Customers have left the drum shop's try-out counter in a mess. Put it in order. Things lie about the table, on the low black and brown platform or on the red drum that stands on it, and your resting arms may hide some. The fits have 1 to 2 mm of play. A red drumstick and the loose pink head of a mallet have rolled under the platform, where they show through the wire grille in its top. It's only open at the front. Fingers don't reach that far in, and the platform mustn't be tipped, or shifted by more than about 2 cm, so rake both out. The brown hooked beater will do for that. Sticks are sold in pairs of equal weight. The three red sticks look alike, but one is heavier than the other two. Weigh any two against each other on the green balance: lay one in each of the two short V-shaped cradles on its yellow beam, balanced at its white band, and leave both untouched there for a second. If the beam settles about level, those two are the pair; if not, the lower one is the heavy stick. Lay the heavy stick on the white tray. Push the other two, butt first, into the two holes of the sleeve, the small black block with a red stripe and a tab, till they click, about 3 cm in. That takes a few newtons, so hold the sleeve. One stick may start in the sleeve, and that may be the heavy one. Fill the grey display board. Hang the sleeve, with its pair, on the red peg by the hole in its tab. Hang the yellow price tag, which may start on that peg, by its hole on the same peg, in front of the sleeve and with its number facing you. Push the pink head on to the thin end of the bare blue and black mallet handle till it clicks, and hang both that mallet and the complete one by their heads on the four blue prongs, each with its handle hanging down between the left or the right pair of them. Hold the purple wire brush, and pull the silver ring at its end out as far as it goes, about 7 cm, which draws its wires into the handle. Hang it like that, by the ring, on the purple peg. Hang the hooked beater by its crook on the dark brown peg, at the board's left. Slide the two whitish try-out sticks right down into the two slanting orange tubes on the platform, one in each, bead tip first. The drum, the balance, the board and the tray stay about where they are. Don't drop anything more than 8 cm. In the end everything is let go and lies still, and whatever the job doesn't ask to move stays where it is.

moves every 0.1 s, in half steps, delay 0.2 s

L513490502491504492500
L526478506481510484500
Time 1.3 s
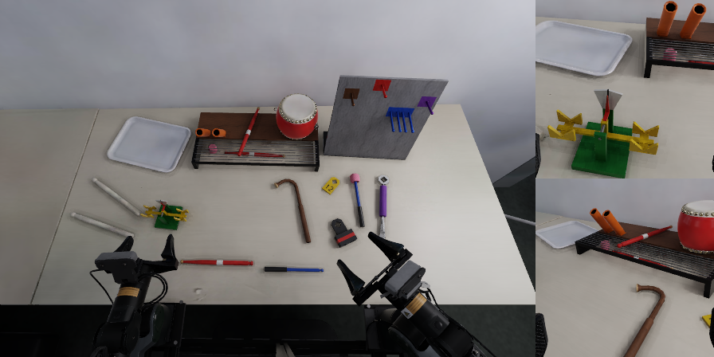C563 R547662289439518577579505562095 L424671298497533594600498504095

L555458519464516473500
L577440532452520465500
L585450538447518466491
L578464536458510475491
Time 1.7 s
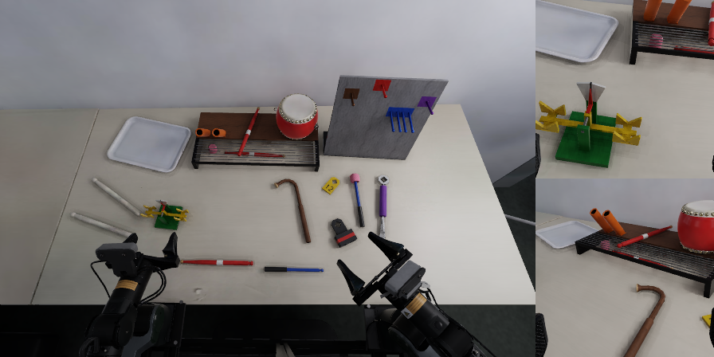C563 R547662289439518577579505562095 L430667301508549587599488497095

L589472543452506481494
L602480549450502487490
L622486554447502490491
L634506546449500496487
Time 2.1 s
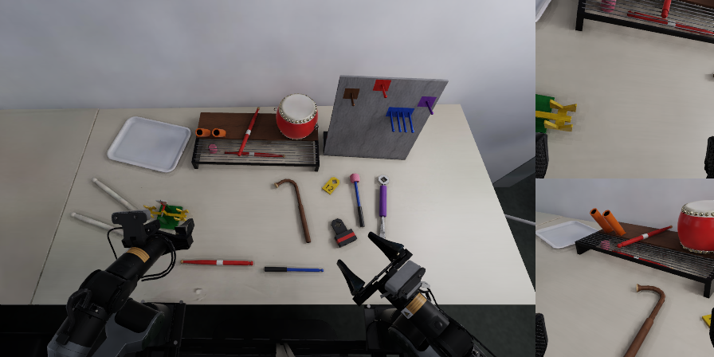C563 R547662289439518577579505562095 L445662308521569569597474496082

L635520538453498503491
L634534525460496508487
L632544516464494513490
L629552503470492515486
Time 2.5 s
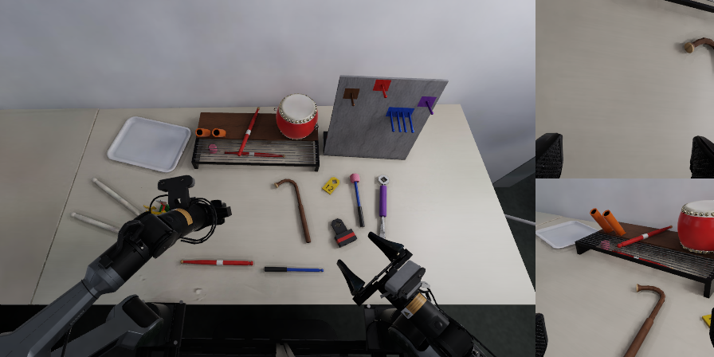C563 R547662289439518577579505562095 L468665315521586547597475503066

L627560495473492518491
L620568484477492519487
L615572475480492520491
L608578466486492520492
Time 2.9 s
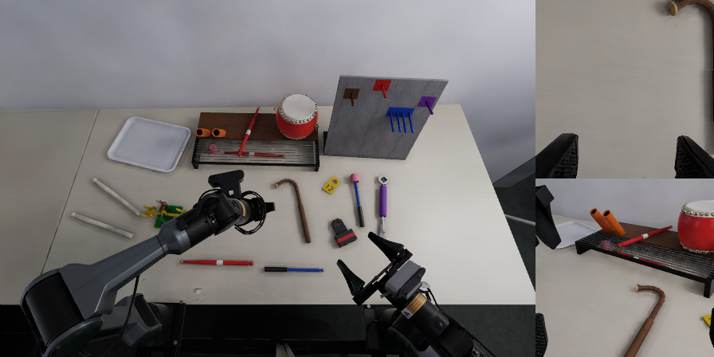C563 R547662289439518577579505562095 L489676315511594532598485510049

L601582458488492523500
L581574460493494519500
L563562462496494517500
L539540472498494513500
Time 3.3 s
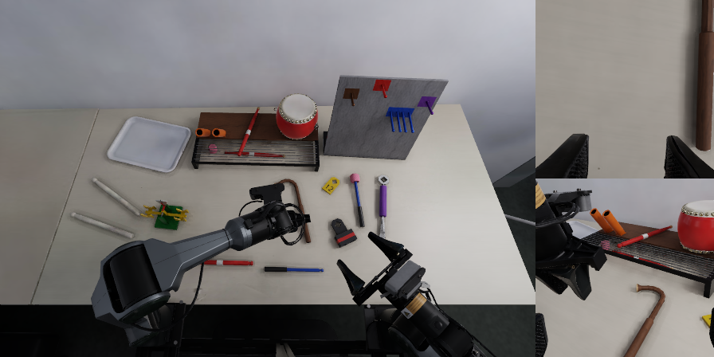C563 R547662289439518577579505562095 L507690309500597525599497513041

L526526481499496508500
L512510490500498506500
L505502496
hold
